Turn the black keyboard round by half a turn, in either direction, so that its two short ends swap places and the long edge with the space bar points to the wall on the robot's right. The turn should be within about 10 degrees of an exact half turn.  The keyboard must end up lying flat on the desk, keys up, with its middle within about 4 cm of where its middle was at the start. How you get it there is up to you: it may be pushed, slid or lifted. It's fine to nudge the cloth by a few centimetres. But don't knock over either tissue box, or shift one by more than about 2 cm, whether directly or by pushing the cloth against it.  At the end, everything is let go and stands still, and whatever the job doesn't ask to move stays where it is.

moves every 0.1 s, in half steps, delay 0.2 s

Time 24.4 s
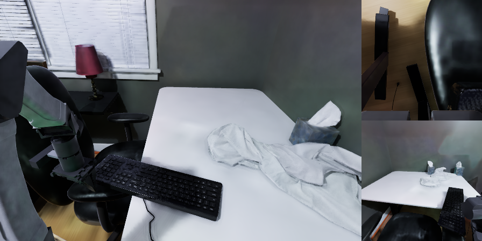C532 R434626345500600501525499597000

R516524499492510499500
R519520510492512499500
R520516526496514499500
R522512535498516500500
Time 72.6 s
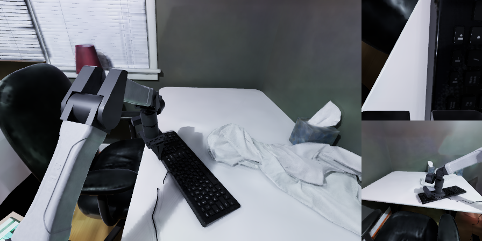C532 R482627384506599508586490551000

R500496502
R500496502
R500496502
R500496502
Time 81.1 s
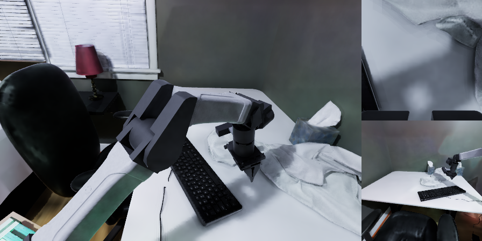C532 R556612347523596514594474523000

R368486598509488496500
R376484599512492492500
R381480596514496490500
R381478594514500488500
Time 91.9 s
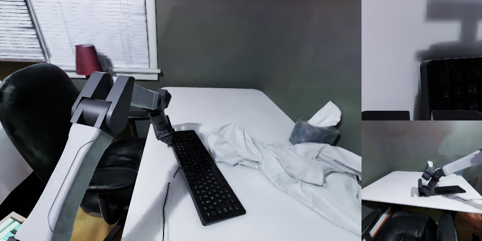C532 R491628407517589542594472521000

R548496517508506487500
R548496517508508487500
R534494512508506487500
R523492508508506487500
R504488501508508487500
R487484496508508487500
R475464491495500493500
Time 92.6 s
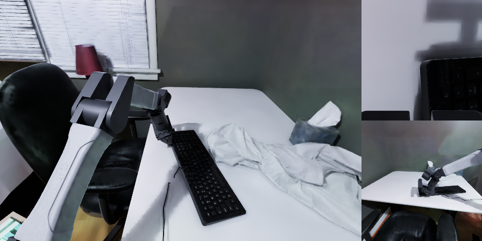C532 R491628407517589542593472521000

R468444486482494499500
R464416483480492509500
R467392490487490516500
R474400487494492513500
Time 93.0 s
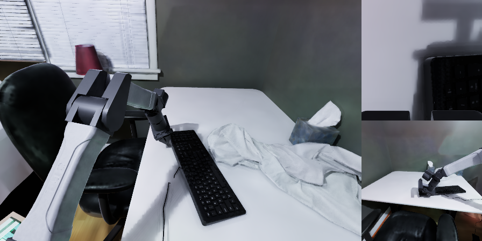C532 R489625407519589541593470521000

R477412480496494511500
R514434448487494506500
R554436429479496502500
R592432409477498502500
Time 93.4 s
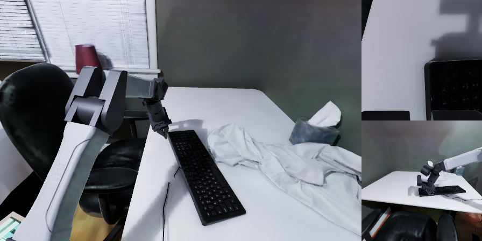C532 R487618406515591538594475525000

R619430396478500500500
R627438385480500500500
R622442380479500502500
R617442383484498501500
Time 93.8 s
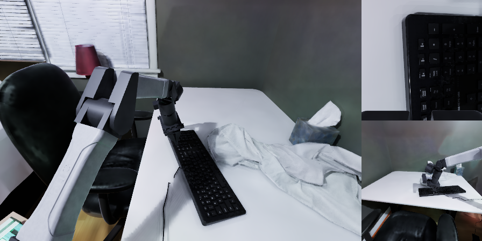C532 R501617393514596525595480524000

R619440386488498500500
R620438390494498497500
R623438392499500496500
R620438398501498492500
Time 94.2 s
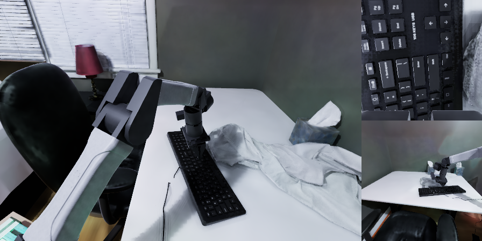C532 R523617372514598513597484521000

R618438402502496488500
R612450413504492487500
R610462423505490485500
R582480454503480486500
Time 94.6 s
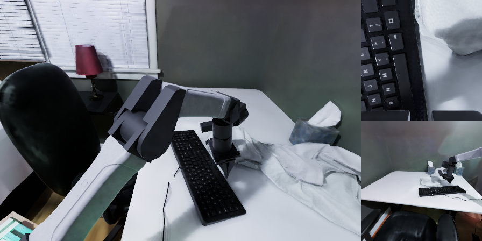C532 R543617353515598509597484516000

R558494484500472488500
R533496508501474492500
R514496521501480494500
R507496520501486496500
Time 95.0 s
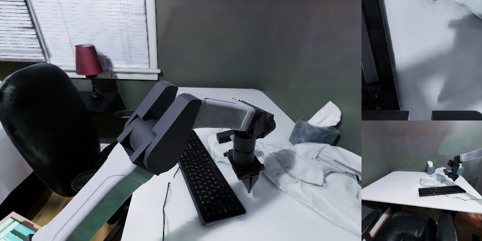C532 R555617341518598509596480519000

R507490520503490496500
R507488520503492496500
R505488519503492496500
R505488519505494497500
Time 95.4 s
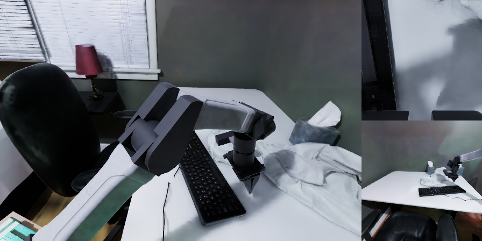C532 R555618341518598509595480524000

R503486517505496497500
R504488511
R505490507
R504494503
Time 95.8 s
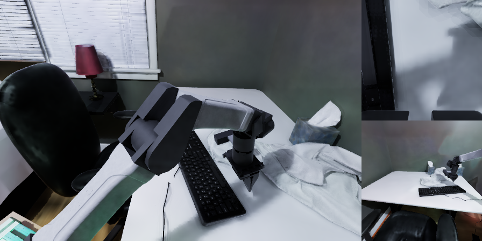C532 R556617343519598510594479526000

R502494500
hold
hold
hold
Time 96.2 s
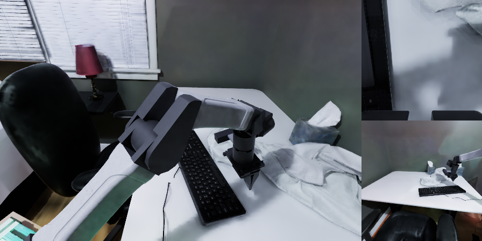C532 R556617344519597511594478526000

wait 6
R503520496498500502500
R503542496
R503552496
R499562494
R494568489495500507500
R490568486492500509500
R486564485492500511500
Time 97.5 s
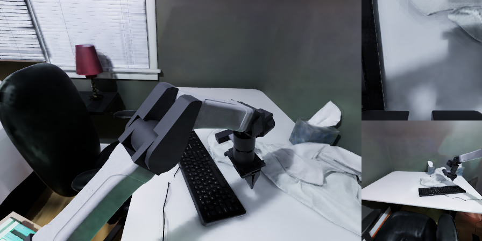C532 R558618345522597513593475526000

R481558484492500511500
R473552481490500512500
R466548477489500516500
R461542479489498518500
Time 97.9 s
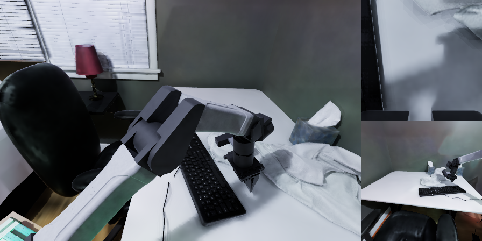C532 R558621345521597513593476526000

R454540475486498520500
R446540474486498522500
R440540471484498523500
R436536470484498523500
